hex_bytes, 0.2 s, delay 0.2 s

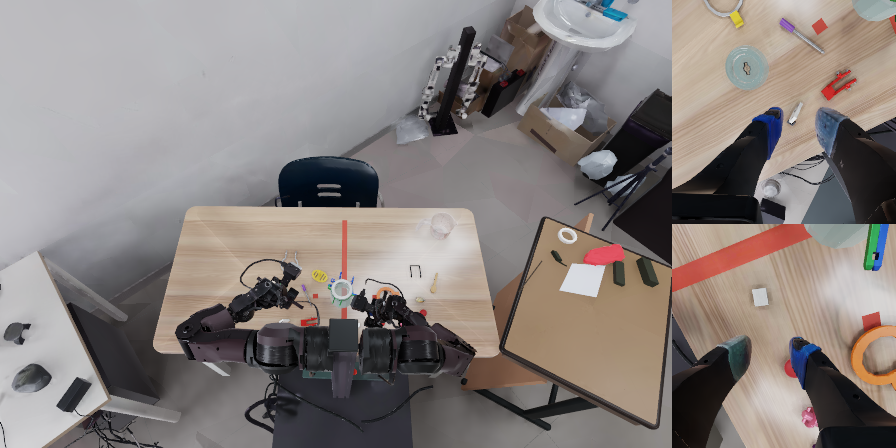R 112 1266 383, -33 94 12, 35 1 94, 27. L -152 1148 429, 15 93 33, 84 5 -54, 24. Camera 1337, 0 86 51, 100 0 0

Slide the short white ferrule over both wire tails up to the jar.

8197D485583D7F6763AF58227CE81D823814776BA8
